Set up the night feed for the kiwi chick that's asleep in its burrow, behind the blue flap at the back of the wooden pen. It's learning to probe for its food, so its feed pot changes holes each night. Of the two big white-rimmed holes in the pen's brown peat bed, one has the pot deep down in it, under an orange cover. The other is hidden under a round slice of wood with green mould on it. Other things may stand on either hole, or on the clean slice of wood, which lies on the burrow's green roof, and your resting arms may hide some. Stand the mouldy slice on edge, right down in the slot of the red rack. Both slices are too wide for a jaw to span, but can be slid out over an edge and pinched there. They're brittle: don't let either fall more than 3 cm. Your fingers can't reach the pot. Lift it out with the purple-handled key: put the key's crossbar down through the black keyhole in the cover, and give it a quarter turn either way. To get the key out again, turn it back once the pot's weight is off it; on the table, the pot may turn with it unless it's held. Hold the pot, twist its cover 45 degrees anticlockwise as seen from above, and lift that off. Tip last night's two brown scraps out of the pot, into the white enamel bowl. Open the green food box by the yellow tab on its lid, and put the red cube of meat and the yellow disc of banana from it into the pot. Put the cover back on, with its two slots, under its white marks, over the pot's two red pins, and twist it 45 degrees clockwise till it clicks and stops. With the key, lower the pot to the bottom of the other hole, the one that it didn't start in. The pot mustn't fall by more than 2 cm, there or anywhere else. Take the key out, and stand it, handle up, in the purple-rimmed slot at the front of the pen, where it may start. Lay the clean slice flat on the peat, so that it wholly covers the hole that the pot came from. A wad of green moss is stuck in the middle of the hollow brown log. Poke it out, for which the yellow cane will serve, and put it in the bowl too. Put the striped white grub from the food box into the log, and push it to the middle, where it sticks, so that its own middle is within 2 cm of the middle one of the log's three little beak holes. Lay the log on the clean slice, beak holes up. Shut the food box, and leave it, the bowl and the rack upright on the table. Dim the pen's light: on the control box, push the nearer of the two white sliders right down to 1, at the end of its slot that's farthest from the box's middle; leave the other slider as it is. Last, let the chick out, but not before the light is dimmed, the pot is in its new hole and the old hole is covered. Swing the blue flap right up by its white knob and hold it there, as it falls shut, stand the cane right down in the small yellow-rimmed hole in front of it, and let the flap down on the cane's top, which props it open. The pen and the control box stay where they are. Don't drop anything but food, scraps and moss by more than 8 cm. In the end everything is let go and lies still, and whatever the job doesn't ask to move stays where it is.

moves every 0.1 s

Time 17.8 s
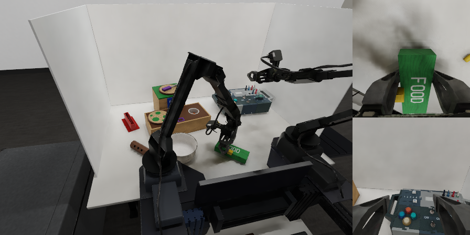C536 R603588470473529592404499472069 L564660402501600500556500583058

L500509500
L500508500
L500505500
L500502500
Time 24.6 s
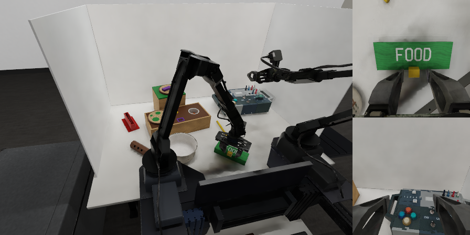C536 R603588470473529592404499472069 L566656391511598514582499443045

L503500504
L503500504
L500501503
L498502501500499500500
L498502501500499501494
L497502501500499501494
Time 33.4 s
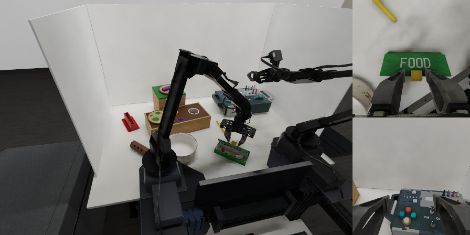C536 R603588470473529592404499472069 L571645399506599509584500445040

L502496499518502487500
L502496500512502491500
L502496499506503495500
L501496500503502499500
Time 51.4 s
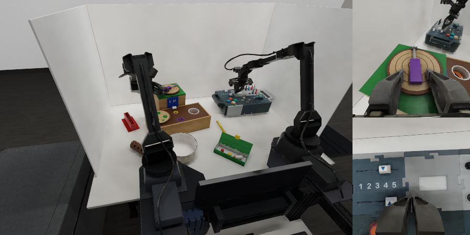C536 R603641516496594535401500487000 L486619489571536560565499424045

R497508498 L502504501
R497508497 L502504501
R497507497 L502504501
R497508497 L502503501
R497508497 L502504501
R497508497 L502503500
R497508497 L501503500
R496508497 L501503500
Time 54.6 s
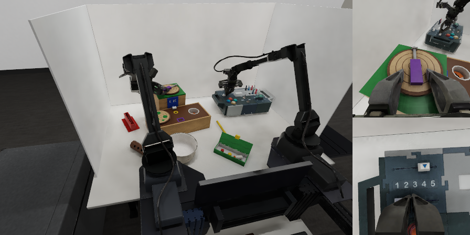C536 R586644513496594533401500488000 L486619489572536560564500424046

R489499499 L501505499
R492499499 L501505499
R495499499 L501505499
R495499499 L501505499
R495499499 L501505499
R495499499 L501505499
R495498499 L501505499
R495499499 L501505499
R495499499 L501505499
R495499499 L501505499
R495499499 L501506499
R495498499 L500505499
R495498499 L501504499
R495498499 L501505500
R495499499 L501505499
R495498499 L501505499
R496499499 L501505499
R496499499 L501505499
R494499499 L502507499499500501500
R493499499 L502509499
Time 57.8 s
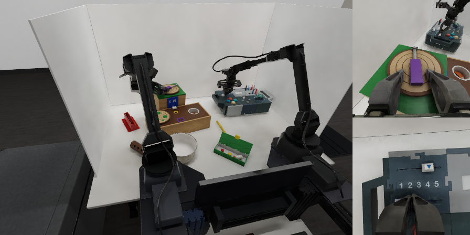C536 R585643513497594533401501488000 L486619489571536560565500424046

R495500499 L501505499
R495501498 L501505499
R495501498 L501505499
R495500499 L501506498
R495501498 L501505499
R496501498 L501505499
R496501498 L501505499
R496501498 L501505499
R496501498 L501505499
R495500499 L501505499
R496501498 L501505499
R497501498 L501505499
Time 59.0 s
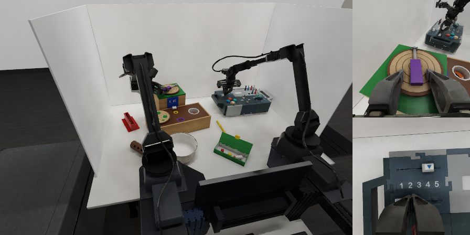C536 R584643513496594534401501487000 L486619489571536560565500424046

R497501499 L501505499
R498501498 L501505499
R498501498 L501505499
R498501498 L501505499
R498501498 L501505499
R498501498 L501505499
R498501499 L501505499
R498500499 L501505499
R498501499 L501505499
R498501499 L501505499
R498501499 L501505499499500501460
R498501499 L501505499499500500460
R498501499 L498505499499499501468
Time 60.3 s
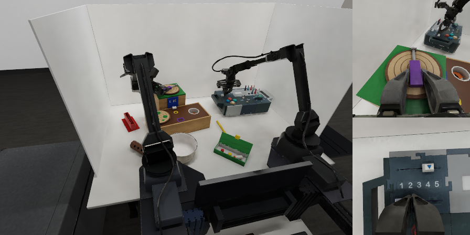C536 R584643513496594534401501487000 L487619489572536560564500423023

L496505499499499501478
L496505499499499501478
L496505499499499501478
L496505499
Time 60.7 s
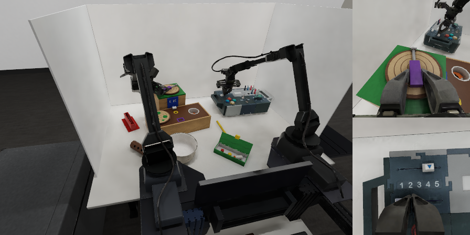C536 R583643513496594534401500487000 L487619489572536560564500423023

L496506499
L496505499
L496505499
L496506498
L496505499
L496505499
L496505499
L496505499
L496505498
L496506499
L496505499
L496505499
L496505499
L496506499
L496505498
L496505499
R505484501 L493495499
R508468502501500501500 L491485499500498501490
R511456504 L491479499
R515447509504500501500 L493472500
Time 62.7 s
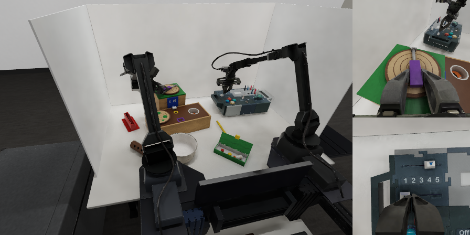C536 R582637511494595531401499485000 L487618488571539558564499423023

R517460511504502500500 L495475488503504505490
R518475510504503500500 L496480477504509510490
R518484509503503500500 L496481473505512514490
R518486510503502500500 L494479474507513516490
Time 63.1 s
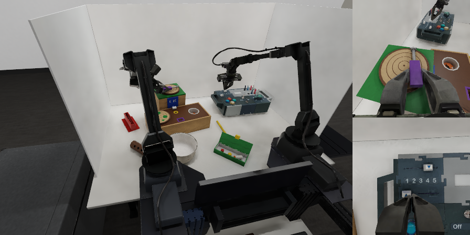C536 R582632511494594532401499484000 L488615481573547550553508416023

R519489509503503499500 L495480480507511513490
R519491509502503499500 L495483484505509510490
R519494508502503499500 L496485487505507509490
R519495508501503499500 L497485488505506508490
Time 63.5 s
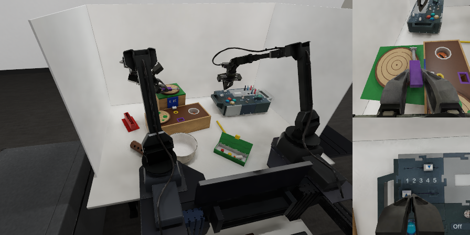C536 R582632511494595532401499484000 L488613476571555543540518410023

R519495509501503499500 L501485484506509511490
R519496508501503499500 L503485480507512514490
R518495509502503499500 L506486476507514516490
R518495509502503499500 L509487476507515516490
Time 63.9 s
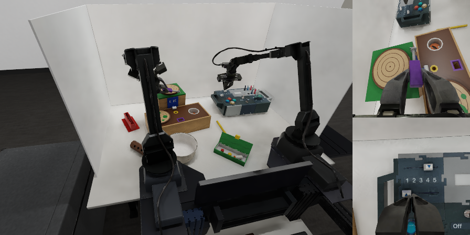C536 R582632511494595532401499484000 L489611469566565536521530407023

R519495509502503499500 L509491476507514516490
R519495509502503499500 L510493476507514516490
R519495508501503499500 L511495475506514516490
R519496508501503499500 L511495475506514516490
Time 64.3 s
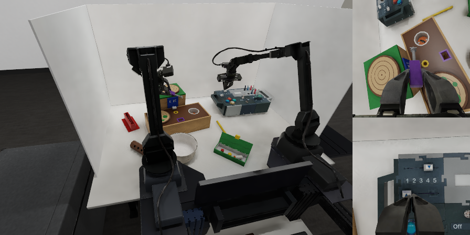C536 R582632511494595532401499484000 L493610460558577529496538407023

R519495509502503499500 L510495474506514516490
R519494509502503499500 L511496474506514516490
R518495508501503499500 L511497474506513516490
R519496508501503499500 L511498475506513517490
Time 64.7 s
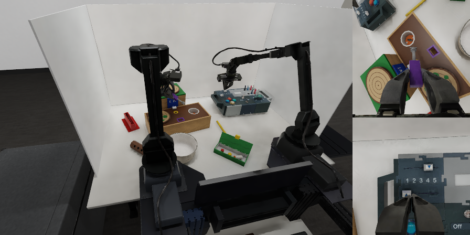C536 R582632511494595532401499484000 L498611451545586524471540413023

R519495508501503499500 L511498475506514516490
R519494509502503499500 L511499475506514516490
R519494509502503499500 L510499475505514516490
R519495509502503499500 L510500475505514517490
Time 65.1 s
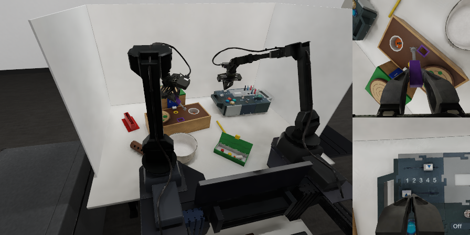C536 R582632511494595532401499484000 L502611443530592523447536423023

R519495509502503499500 L510501477505513516490
R519495509502503499500 L509501479505513516490
R519495508501503499500 L507503484505513516490
R519496508501503499500 L507505488504513516490
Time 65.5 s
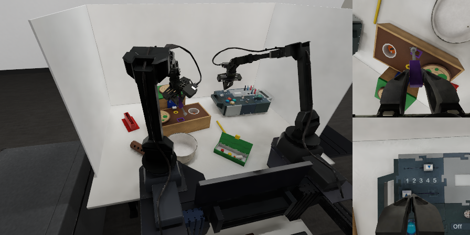C536 R582632511494595532401499484000 L506612436515596525428528437023

R519495508501503499500 L505507496505513517490
R519494509502503499500 L504507500505513517490
R519495509502503499500 L503508507505513517490
R519495509502503499500 L502511510503512515490
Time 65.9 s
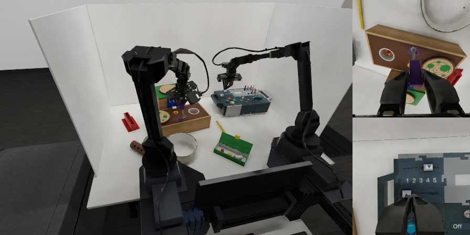C536 R582632511494595532401499484000 L508614436499596529413514452023

R519495509502503499500 L500509509502508511490
R519495508501503499500 L499505510502505507490
R519495508501503499500 L499503510502504505490
R519495508501503499500 L500502511502503505490
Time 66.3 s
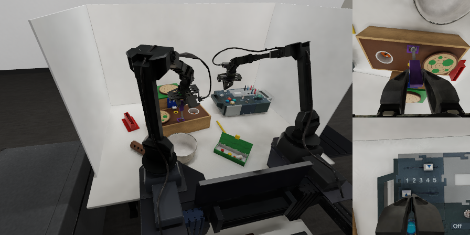C536 R582632511494595532401499484000 L508617439492595531408505460023

R518494509502502499500 L500502511502503505490
R519495509502503499500 L501502511502503505490
R519495509502503499500 L500502511502503504490
R519495509502503499500 L500501508502502502490
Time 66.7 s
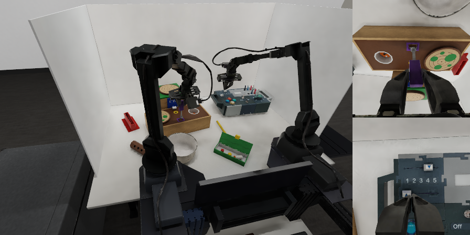C536 R582632511494595532401499484000 L508618441487593534406500466023

R519495508501503499500 L499499506
R519496508501503499500 L499499504
R519495508501503499500 L500498503
R519495509502503499500 L499499503
R518494509502502499500 L499499502
R519495509502503499500 L499499502
R519495508501503499500 L500499503
R519495508501503499500 L499499502
R519495508501503499500 L499499502
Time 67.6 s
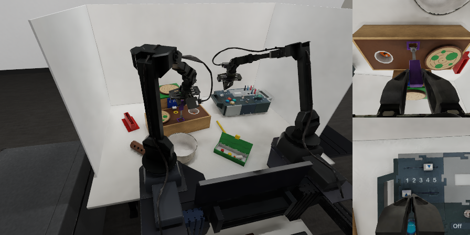C536 R582632511494595532401499484000 L508618442487593535406500466023

R518495509502503499500 L499499502
R518495509502503499500 L500498503
R519495509502503499500 L499498503
R519494509502503499500 L499499502
R519494509502503499500 L499499502
R519495508501503499500 L499499502
R519495508501503499500 L499499502
R519495509502503499500 L499499502
R519495509502503499500 L499499502
R519495509502503499500
R519495508501503499500
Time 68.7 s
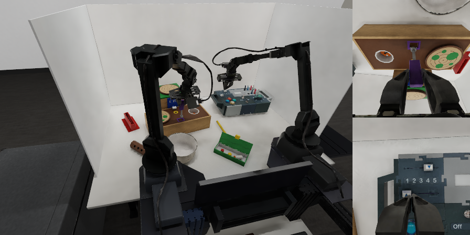C536 R582632511494595532401499484000 L509618442488593535406500466023

R500500500500500500500 L500500500
hold
R503499502
R510498505
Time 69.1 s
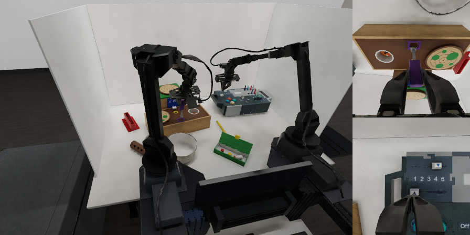C536 R578633509492595531402498482000 L509618442488593535406500466023

R515498507
R514498507
R512498505
R509498504
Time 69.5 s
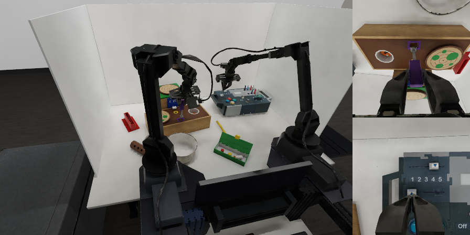C536 R579633510493595531402498483000 L509618442488593535406500466023

R508498504
R508498504
R509498504
R508498504
R509498504
R508498504
R508498504
R508498504
R508498504
R508498504
R507498504
R505498503
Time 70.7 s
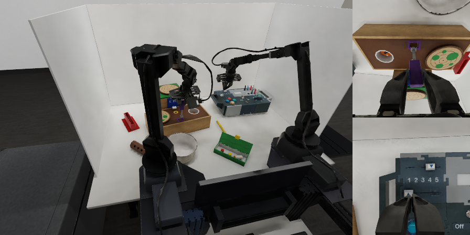C536 R581633511493595532401499484000 L509618442488593535406500466023

R502498502
R501498501
R501498501
R501498501
hold
hold
hold
R501498501
hold
R499498500
hold
hold
hold
hold
hold
hold
R500500500
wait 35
L500503501
L499505502
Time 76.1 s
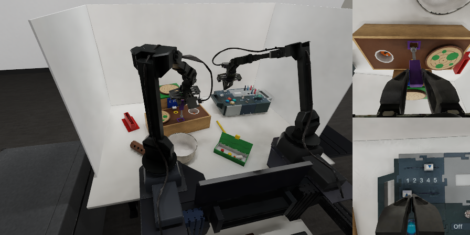C536 R582632511494595532401499484000 L509618443488593535406500466023

L498508502
L498509503499500501490
L498510502
L498507501
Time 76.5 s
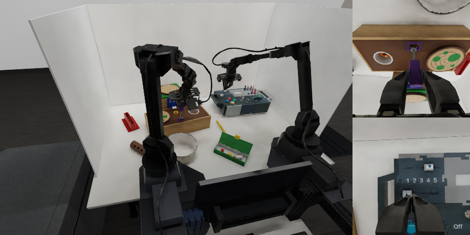C536 R582632511494595532401499484000 L508621443487593534406499466023

L498504501
L499502500
L499502500
L499502500
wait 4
L498501499
L498501498499499501490
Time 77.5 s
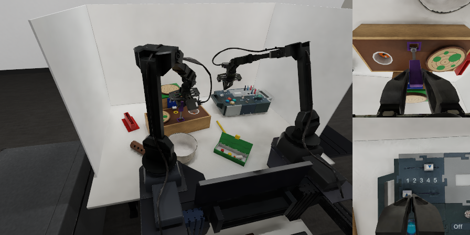C536 R582632511494594532401499484000 L508621444487593534406499466023

L498504497
L499507498
L499510498
L500510498
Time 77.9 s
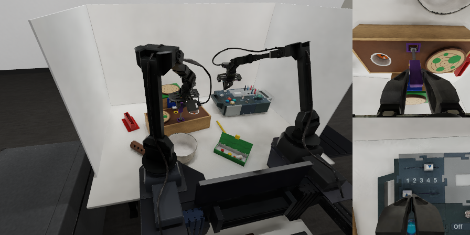C536 R582632511494594532401499484000 L508623444486593534406499465023

L500507498
L500508498
L500509498
L500508498
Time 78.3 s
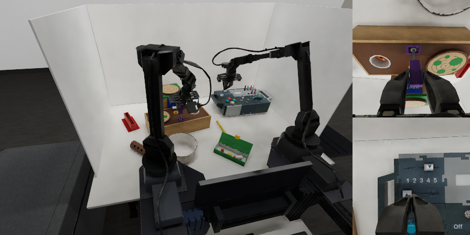C536 R582632511494594532401499484000 L508626444486593534406499465023

L500504498
L500502498
L500501498
L500501498
L500501498
L500501498
hold
L500508499
L501516499
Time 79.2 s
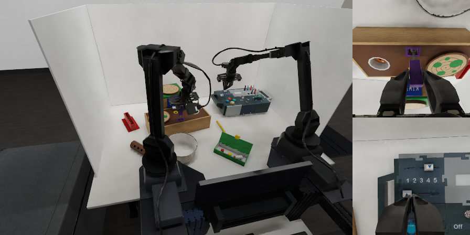C536 R582632511494594532401499484000 L507628443486593533406498465023

L501521500
L501519500
L501515500
L500510500
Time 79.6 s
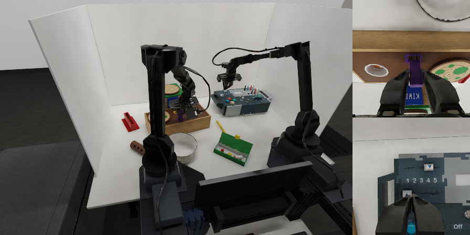C536 R582632511494594532401499484000 L507634443486593533406498465023

L500508500
L500508500
L500509499
L500509500
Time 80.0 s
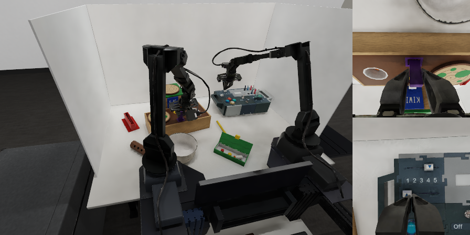C536 R582632511494594532401499484000 L508636444486593533406499465023

L501509500
L500508499
L500505499500500500518
L500502499500500500518
